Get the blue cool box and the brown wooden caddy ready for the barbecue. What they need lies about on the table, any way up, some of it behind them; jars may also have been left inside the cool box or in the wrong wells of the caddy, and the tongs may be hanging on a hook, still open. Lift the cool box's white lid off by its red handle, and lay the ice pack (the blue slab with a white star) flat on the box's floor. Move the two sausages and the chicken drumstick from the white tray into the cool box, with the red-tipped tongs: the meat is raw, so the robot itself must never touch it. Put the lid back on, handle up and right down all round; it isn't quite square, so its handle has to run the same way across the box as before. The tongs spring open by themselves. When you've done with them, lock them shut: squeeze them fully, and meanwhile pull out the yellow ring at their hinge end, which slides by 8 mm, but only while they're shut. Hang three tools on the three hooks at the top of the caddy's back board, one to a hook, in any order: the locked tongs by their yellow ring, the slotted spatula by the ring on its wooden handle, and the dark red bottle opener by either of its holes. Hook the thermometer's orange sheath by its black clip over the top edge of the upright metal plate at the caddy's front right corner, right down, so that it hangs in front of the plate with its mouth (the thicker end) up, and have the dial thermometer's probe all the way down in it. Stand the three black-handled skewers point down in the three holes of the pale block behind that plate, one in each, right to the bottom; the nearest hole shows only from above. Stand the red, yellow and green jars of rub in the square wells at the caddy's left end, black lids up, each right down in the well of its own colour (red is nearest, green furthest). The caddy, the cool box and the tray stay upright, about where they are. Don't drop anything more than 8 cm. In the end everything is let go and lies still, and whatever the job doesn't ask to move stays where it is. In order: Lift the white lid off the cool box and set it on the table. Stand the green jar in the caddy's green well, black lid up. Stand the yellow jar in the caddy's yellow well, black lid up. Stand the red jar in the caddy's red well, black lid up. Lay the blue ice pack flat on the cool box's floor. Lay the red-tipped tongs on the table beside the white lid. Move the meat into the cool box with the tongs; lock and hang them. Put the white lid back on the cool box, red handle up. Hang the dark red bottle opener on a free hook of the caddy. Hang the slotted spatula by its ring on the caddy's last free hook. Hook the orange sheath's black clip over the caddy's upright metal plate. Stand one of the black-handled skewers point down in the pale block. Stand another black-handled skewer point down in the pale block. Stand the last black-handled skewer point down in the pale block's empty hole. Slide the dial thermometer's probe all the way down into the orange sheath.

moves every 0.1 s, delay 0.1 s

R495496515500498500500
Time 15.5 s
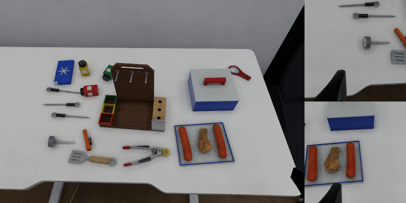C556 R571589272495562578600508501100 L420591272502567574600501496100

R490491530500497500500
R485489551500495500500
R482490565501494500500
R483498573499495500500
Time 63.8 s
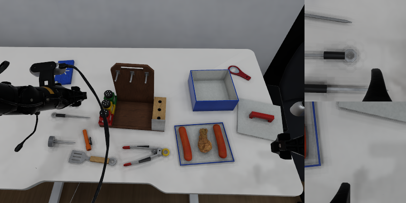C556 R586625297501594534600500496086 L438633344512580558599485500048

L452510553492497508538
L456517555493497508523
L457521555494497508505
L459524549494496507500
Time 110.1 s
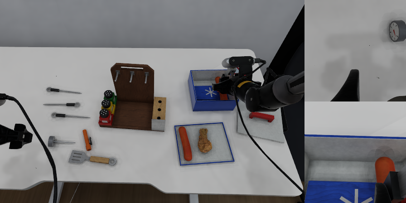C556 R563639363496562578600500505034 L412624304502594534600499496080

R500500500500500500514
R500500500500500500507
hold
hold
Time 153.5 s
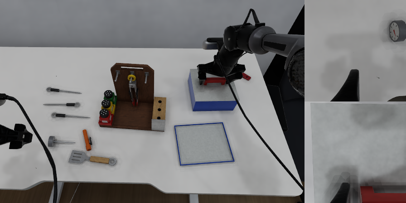C556 R553642365499598519600500502086 L411624304502594534600499496080

R500491495
R499480493
R504470495499506502500
R509464499499513505500
R515474505498524508500
R519485510497532511500
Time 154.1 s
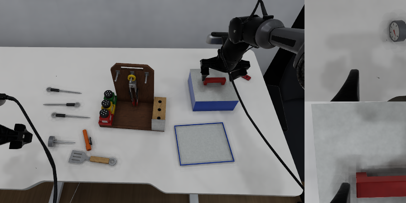C556 R555635364498598517600503494086 L411624304502594534600499496080

R521494512497536513500
R520501513496537513500
R521506512495537513500
R521507511495536514500
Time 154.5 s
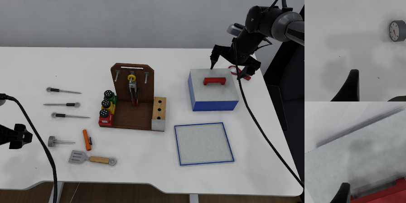C556 R562633368492598518589515456086 L411624304502594534600499496080

R521507511495536514500
R522507511495536514500
R522507511494536514460
R522507511494536515460
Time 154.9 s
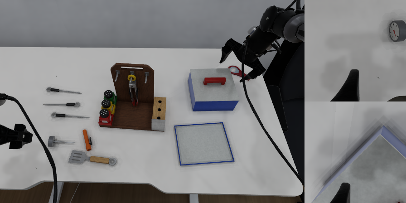C556 R570635372485597519560524424079 L411624304502594534600499496080

R523506511494536515471
R524506510494536515491
R525506510494536515500
R525506510493535516500
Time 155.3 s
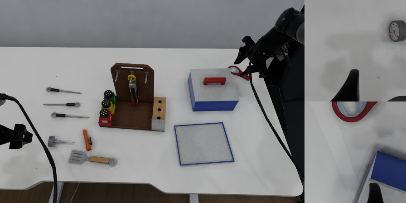C556 R578638376478595521520526405043 L411624304502594534600499496080

R525506510493535516500
R526506509493535516500
R526506508493535517500
R526506508493535518500
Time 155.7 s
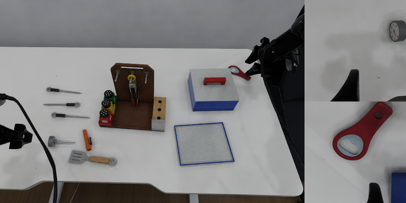C556 R587640379472592526477520405043 L411624304502594534600499496080

R527507508493534518500
R527508508493534518500
R514514508494524514500
R501518509496515510500
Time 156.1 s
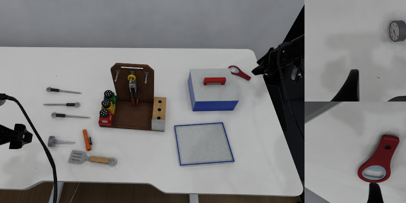C556 R597643382467589533439507421043 L411624304502594534600499496080

R494513506498506505500
R494506503499503503500
R495500503
R495499503
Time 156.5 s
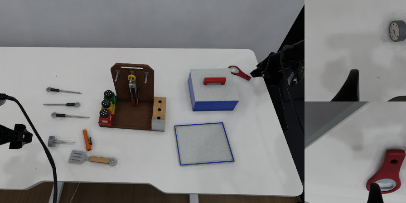C556 R598648382465588533432500427043 L411624304502594534600499496080

R496499503
R496499503
R496499502
R497500501
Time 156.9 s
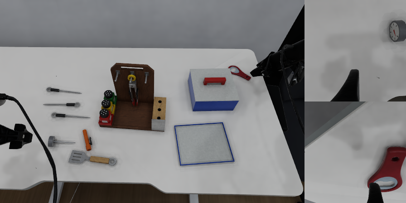C556 R597648383465587534431500427043 L411624304502594534600499496080

hold
hold
hold
hold
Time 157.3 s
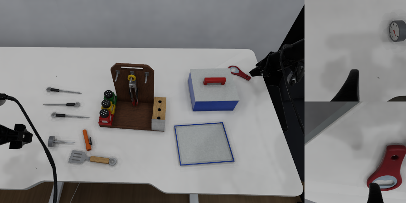C556 R597648383465587533431500427043 L411624304502594534600499496080

hold
hold
hold
R495510503
R488521507
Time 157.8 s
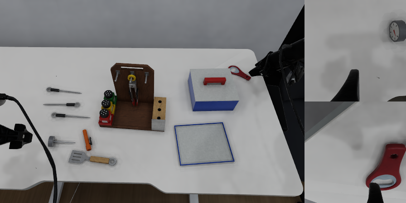C556 R596648383464587533432500427043 L411624304502594534600499496080

R486526509
R485527510
R489521509
R493515508
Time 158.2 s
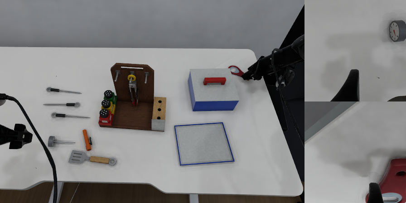C556 R592656386464587533432500427043 L411624304502594534600499496080

R498508504
R501503502
hold
hold
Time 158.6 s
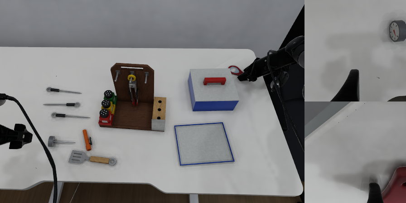C556 R591659387464587533432500427043 L411624304502594534600499496080

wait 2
R501500500500500499460
R501500500500500499460
R500500500499500500472
R500500500499500500478
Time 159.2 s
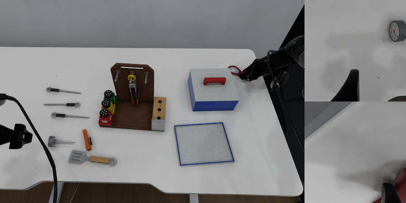C556 R591659388465587534431500427022 L411624304502594534600499496080

R500500499499499500478
R499500498499499500478
R499500498
R499500498
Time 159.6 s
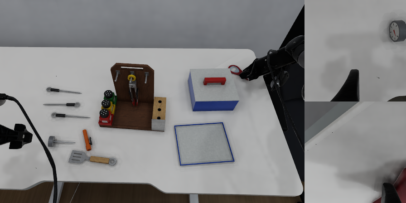C556 R591659388465587534431501428022 L411624304502594534600499496080

hold
hold
hold
hold
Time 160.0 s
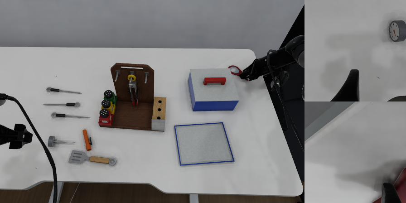C556 R591659388465587533431500427022 L411624304502594534600499496080

R501489500
R502478499
R507463489500496498490
R513450481500492496490
R520456460499485495490
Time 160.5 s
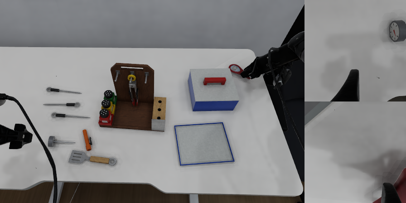C556 R591653386464588531433499426022 L411624304502594534600499496080

R525467442499479494490
R523483429498475496490
R518493425499473497490
R511502425500474499490
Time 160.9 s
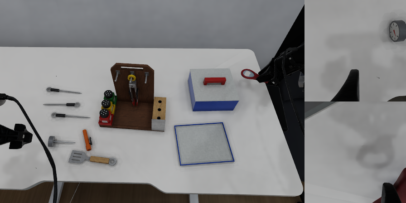C556 R596643367462590520452499412022 L411624304502594534600499496080

R505507425500474500490
R500512427502476501490
R497515430503478502490
R496518439504481502490
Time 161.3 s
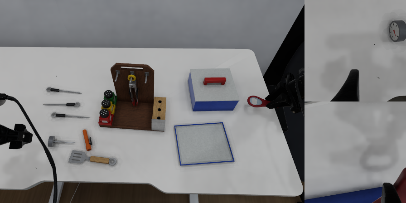C556 R596646341455589506479496402022 L411624304502594534600499496080

R494519447504484503490
R496521469504491501490
R499523486504496500490
R501519498503499499490
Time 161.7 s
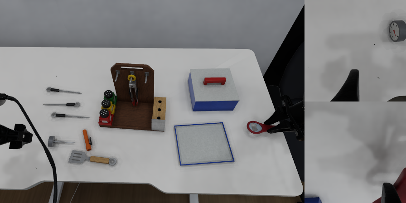C556 R593652324451587500497498400022 L411624304502594534600499496080

R501517500
R501516499
R501517499
R501513499
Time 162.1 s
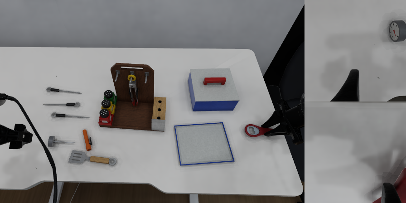C556 R593657324451587500498499400022 L411624304502594534600499496080

R501507500
R501503501
R501502500
R501502500
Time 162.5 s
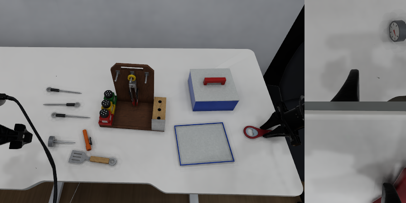C556 R593659324452587500498499400022 L411624304502594534600499496080

R501502500
R501502500
R500502499
R500502498
R500501498
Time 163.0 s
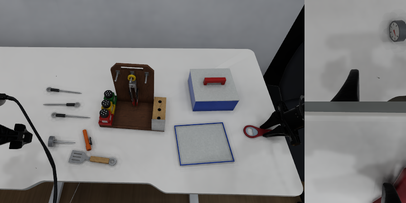C556 R593659324452588501497500400022 L411624304502594534600499496080

R500501498
hold
hold
R500501499500500500515
R500501499500500500515
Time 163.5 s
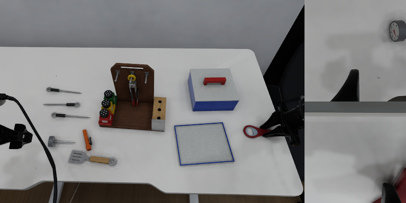C556 R593659324451587502497500400023 L411624304502594534600499496080

R500501499500500500511
hold
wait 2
R507491499
R513481498
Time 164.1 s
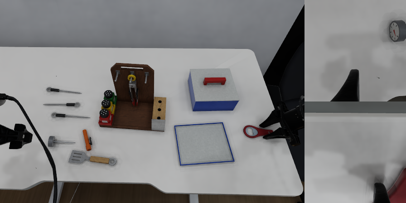C556 R593659324452587502497500400035 L411624304502594534600499496080

R511471496500492499500
R506461496501483497500
R498465494502472495500
R491474490503464494500
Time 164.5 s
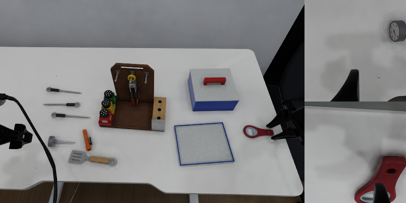C556 R596653321453588497506499400035 L411624304502594534600500496080

R488482488503459494500
R488484488502457495500
R490485487501457495500
R492485486501458495500
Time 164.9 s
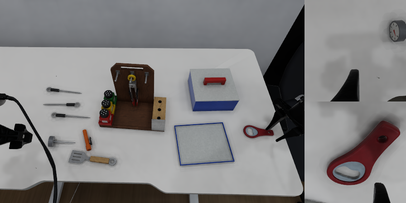C556 R593649317464591480548500412035 L411624304502594534600500496080

R494485488500458495500
R496485489500458495500
R497485491499458496500
R498484493498458496500
